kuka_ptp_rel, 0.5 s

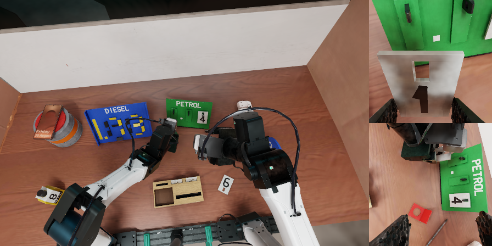R joints 10 64 73 -60 -23 -70, 265 -136 295, 51 48 -71, 85 -17 50, 58. L joints -39 101 57 3 -11 -10, 393 -8 106, 70 -30 -64, -40 -92 -1, 43. Camera 49 -50 878, 45 -3 -89, -10 -99 -2

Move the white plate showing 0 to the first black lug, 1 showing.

R: PTP_REL {A1 0.03, A2 0.05, A3 0.14, A4 0.00, A5 -0.01, A6 0.02}
R: GRIP(57.6)
L: PTP_REL {A1 -0.52, A2 7.25, A3 4.81, A4 3.36, A5 -3.56, A6 -2.70}
L: GRIP(32.4)
